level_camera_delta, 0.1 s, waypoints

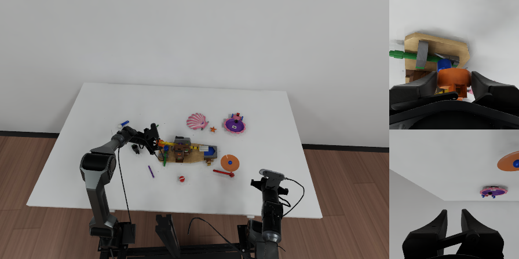R 342 878 359, 27 58 77, -95 6 29, 19. L -163 975 585, 54 80 27, -33 -10 94, 48. Camera 1053, 2 82 57, 100 -3 0

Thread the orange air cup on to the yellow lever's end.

R501501501500501499499 L524504498498500498496
